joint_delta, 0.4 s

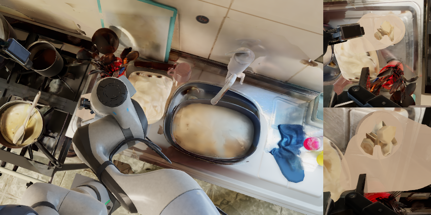R joints 42 -1 12 -123 13 136 33, 326 258 437, 2 29 -96, -23 93 28, 87. L joints 0 -18 28 -95 -2 68 26, 332 435 694, -10 -23 -97, 0 97 -23, 88. Camera 186 -1 1368, 22 7 -97, 30 -95 0

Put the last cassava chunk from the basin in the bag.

done
